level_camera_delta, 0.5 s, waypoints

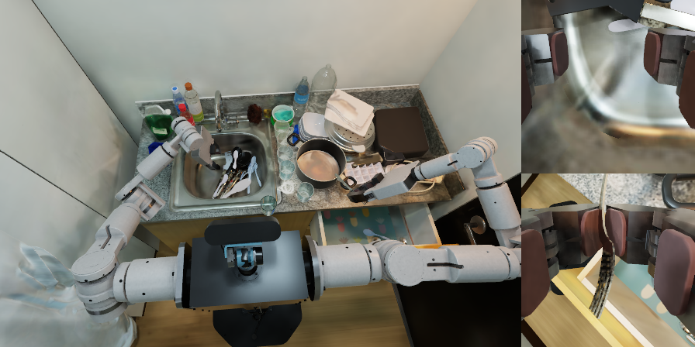R 366 1051 440, -48 87 10, 69 31 65, 18. L -238 1289 750, 18 96 21, -5 22 -97, 78. Camera 1571, 0 89 46, 100 0 0

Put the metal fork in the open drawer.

R622542423500487504500 L516526505507530502502
